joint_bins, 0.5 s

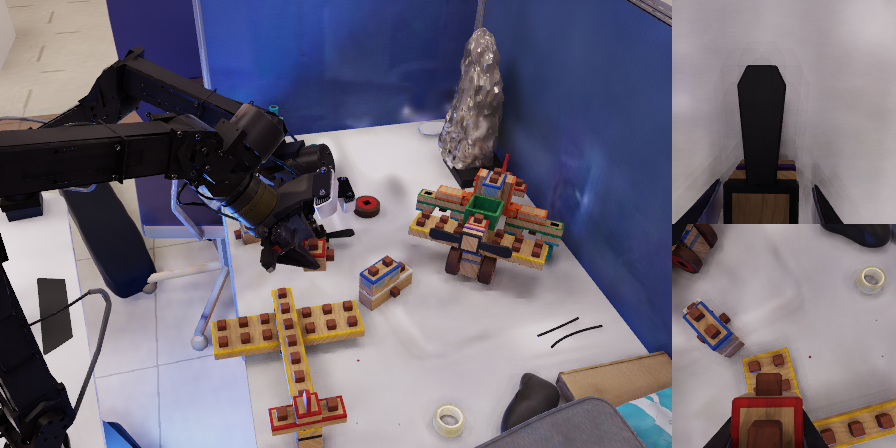R joints 22 88 71 -40 28 42, 388 -222 174, 60 -24 -76, -43 -90 -6, 31. L joints -36 147 130 -51 -14 -25, 467 -29 16, 37 -6 -93, -19 -98 -1, 51. Camera 161 -819 740, 31 71 -63, 92 -40 0

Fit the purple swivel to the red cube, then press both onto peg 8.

128 128 128 128 128 128 0 128 127 127 129 128 128 120
